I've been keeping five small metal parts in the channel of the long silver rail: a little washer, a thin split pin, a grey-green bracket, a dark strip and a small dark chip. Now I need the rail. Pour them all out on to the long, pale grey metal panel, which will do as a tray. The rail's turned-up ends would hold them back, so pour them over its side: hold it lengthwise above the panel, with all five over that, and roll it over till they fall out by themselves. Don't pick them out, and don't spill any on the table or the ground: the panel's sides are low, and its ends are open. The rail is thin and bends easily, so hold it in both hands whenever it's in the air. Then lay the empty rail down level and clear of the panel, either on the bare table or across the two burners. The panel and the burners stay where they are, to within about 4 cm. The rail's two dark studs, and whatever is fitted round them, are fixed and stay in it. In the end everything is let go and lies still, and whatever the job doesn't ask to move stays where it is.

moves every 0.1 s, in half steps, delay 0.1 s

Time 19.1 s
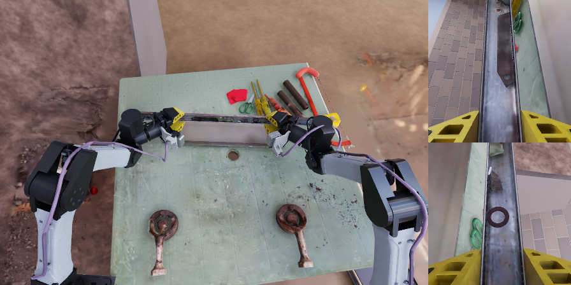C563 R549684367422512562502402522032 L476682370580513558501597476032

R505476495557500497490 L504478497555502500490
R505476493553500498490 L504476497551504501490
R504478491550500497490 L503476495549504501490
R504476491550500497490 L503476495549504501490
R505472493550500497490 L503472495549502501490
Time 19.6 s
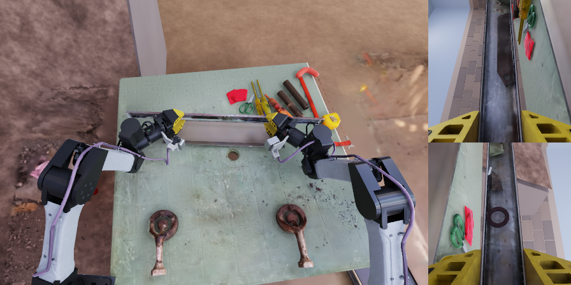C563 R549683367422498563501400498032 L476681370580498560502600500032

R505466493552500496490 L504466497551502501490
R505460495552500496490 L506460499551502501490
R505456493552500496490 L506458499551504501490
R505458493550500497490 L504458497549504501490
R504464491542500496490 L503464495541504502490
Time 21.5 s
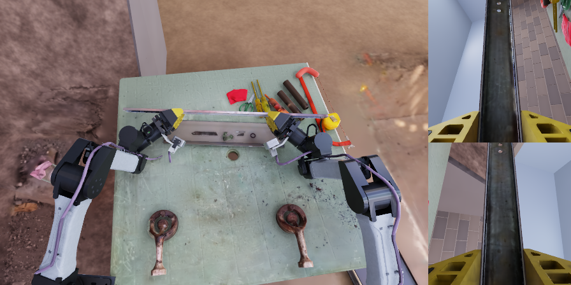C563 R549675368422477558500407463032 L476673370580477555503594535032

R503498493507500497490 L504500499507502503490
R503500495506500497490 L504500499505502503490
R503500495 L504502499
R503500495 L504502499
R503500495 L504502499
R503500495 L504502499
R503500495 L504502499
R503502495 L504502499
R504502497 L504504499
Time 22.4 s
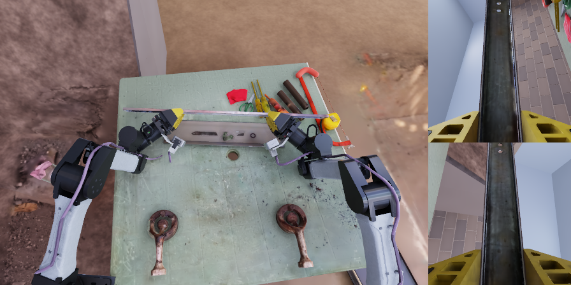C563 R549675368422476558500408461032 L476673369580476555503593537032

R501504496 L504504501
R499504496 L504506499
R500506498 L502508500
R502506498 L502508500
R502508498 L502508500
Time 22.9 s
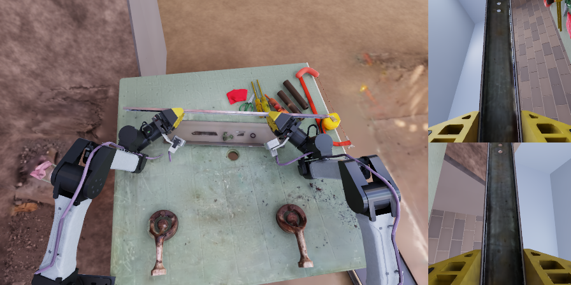C563 R549674367422475558500408460032 L477672369580475554503593538032

R502508498491500498490 L502510500492502501490
R500508498485500499490 L502510500484502503490
R501508494463498499490 L503510495462502503490
R500504492445498500490 L500506490444500505490
R499490484425498500490 L500494478425500504490
R500474478417498502490 L499480472417498503490
R500478467409500501490 L501484461407498503490
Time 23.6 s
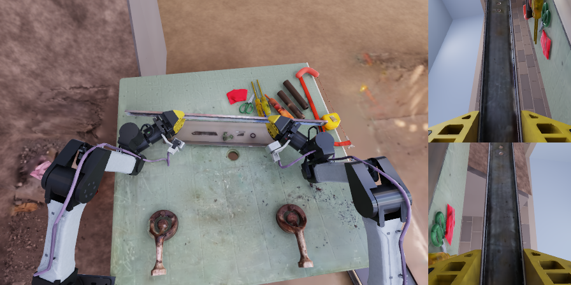C563 R549678364422494562501400492032 L477675367581495558502600506032

R500498459399500503490 L501502451399498505490
R500518447391500502490 L500520437389498505490
R502530435384500502490 L500532425385498506490
R502534422382500502490 L500536413383498504490
R502530414384500500490 L500532404383498504490
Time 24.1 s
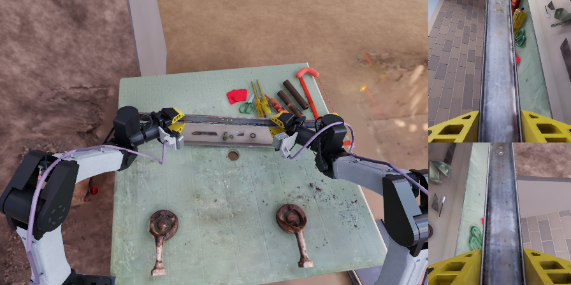C563 R550677355421527554503412548032 L477675359580530552500587450032

R503526408386500499490 L501528398385498504490
R504522402388500499490 L502524392387498503490
R505530389388500499490 L504530381389498503490
R507536378388500499490 L506536371388498501490
R507556366392500498490 L506554358393496502490
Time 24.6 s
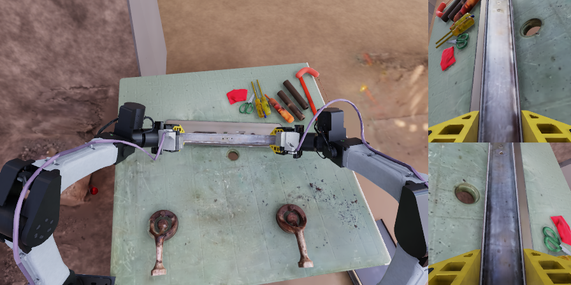C563 R550684339420554526502459591032 L478683343579556524501539408032

R506572360398500499490 L504568351398496501490
R502588384425500500490 L502582373425496502490
R500598404447500500490 L499592396447496502490
R498586437465502498490 L499580433467498500490
R500568467481502497490 L500568465482498499490
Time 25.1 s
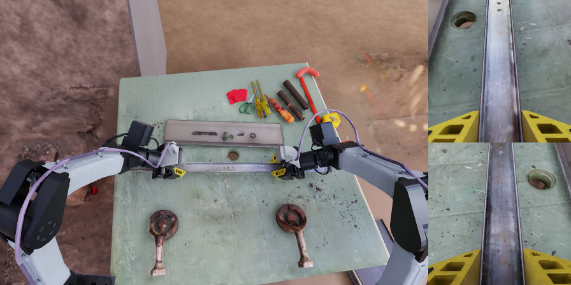C563 R551698319419558502501498600032 L479698323578562501502500400032

R499546486489502496490 L499548484489498498490
R500532490493502495490 L500534488494498499490
R500518490493502495490 L500520488494498499490
R500514488491502496490 L500512488494498499490
R500514488491502496490 L500512488492498500490
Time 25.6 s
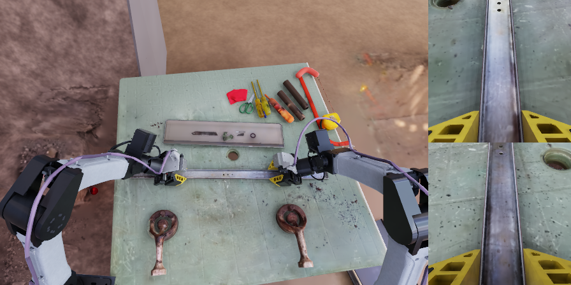C563 R551703319419558501501499600032 L479704322578562501502499400032

R500514488491502496490 L500512488492498500490
R500514488491502496490 L500512488492498500490
R500514488491502496490 L500512488492498500490
R500514488493502495490 L500512488492498500490
R500514488493502495490 L500512488494498499490
R500514488491502496490 L500512488494498499490
R500514488493502495526 L498512488494498499525
R500514490493502495526 L500512488494500501525
R500514488491502496523 L498512488492500501522
R505516483487504494500 L496512489493498503500
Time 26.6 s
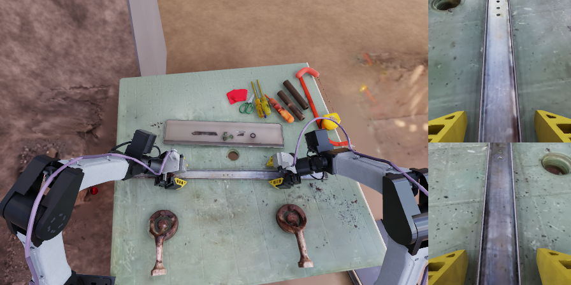C563 R550703320418558502499495600056 L479704322580560500501499400055

R509516484485506495500 L494512491493496505500
R509516484483506495500 L492512491493496505500
R509504484482506493500 L492500491493496505500
R509490482482506493500 L491486494493496505500
R511454484483506485500 L491450494492496514500
R510416486484506479500 L491412494494496522500
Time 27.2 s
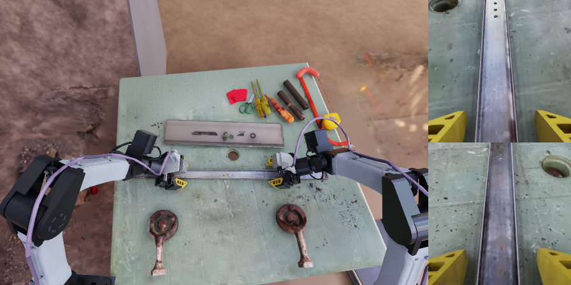C563 R550703319419558501499497600056 L479704321579561498501496400055

R510384490487508466500 L492382500498496533500
R511364492492508457500 L489366504504496542500
R515392485490510457500 L482398499502494542500
R523434473482512461500 L469442488496494542500
R530478466478512470500 L463484478490492534500
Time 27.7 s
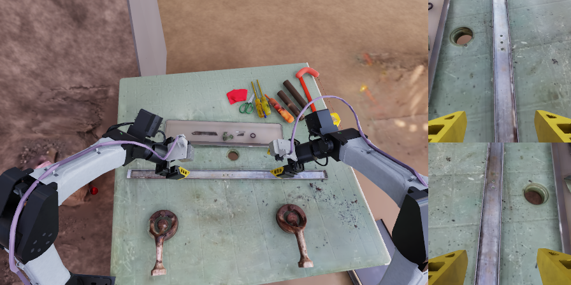C563 R548684322428569503496491600056 L483683324571570500500500400055

R531494468476514478500 L464496482493494526500
R526492475481514485500 L472494491497494517500
R519486484486512488500 L479488498502496512500
R518484486488512490500 L484484503503496507500
R516482489488512492500 L487482505505496507500
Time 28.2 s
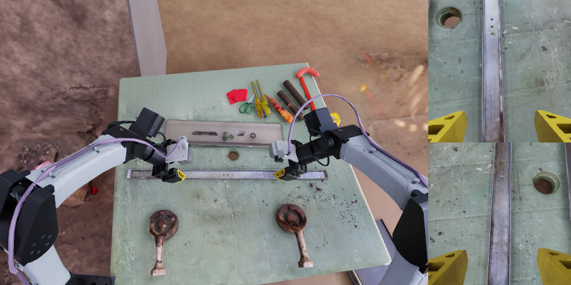C563 R550684319434575500496497600056 L480684320563577496501494400055

R514482489490512492500 L487480505505496505500
R514482489491512494500 L487480505505496505500
R514482489491512494500 L487480505505496505500
R514482489489512494500 L487480505505496505500
R514482487489512494500 L487480505505496505500
R514482487489512494500 L491480506505496505500
R514482489489512494500 L495480505505498503500
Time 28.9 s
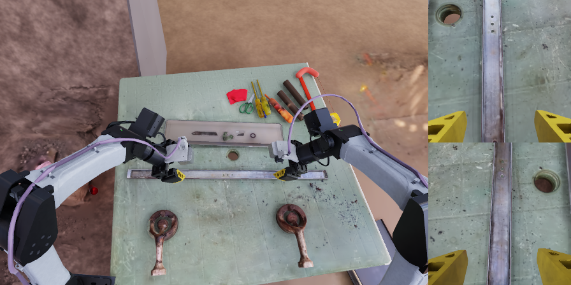C563 R550684319435576500497497600056 L478683320562579497502494400055

R514482487489512494500 L497484505
R514482487489512494500 L497490505
R514482489489512494500 L498492502
R514482487489512494500 L500490502
R514482489489512494500 L500490502
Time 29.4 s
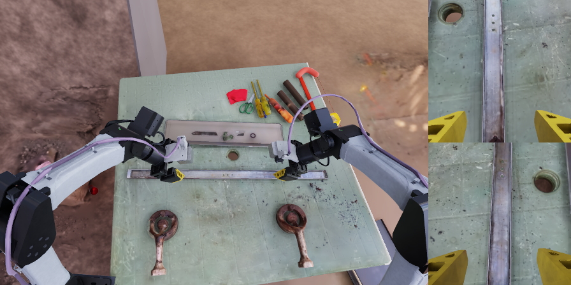C563 R550684319435576500497497600056 L478683320561579497503495400055

R514482489489512494500 L499490504
R514482489489512494500 L499490504
R514482489489512494500 L501490504
R514482489491512494500 L501492504
R513480491493510493500 L501492504
R509480496495508497500 L501492504
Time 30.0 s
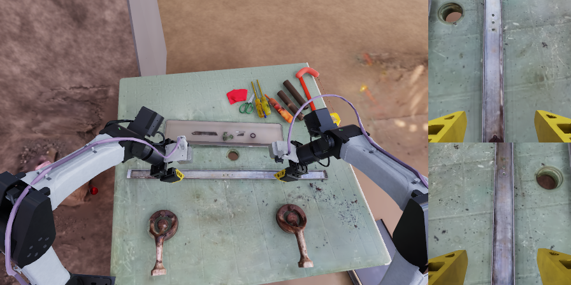C563 R551684318436577499499500600056 L478682320561579497503495400055

R507482497498506498500 L500492502
R508482499 L501492504
R506484497 L500492502
R506484497 L500494502
R506484497 L500494502
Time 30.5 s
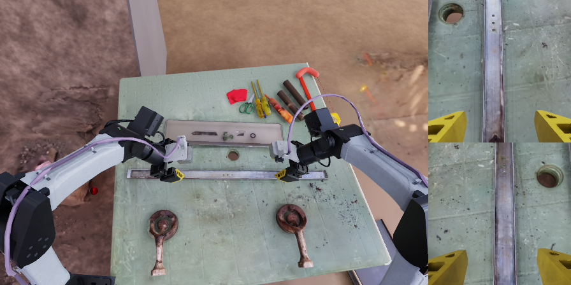C563 R551684318436577499500501600056 L478682320561579498503495400055

R506482499 L500494502
R506484497 L500494502
R506486497 L500494502
R504488499 L500494502
R504490497 L500494502
R504492497 L500496502
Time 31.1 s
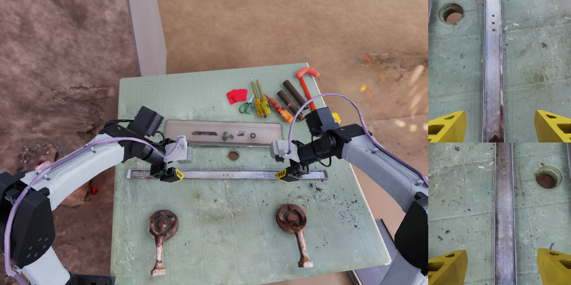C563 R551683318436577499500501600056 L478682320561579498503495400055

R504492499 L500496502
R506492499 L500496502
R506492499 L500496502
R504492499 L500496502
R504492497 L500496502
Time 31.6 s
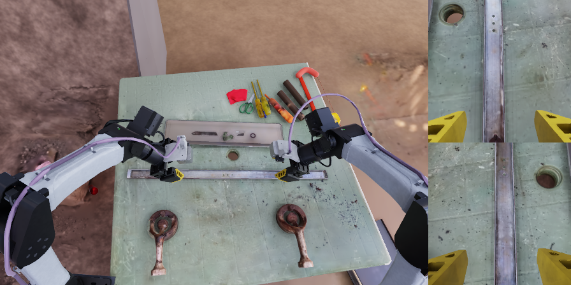C563 R551683318436577499500501600056 L478682320561579498503495400055

done
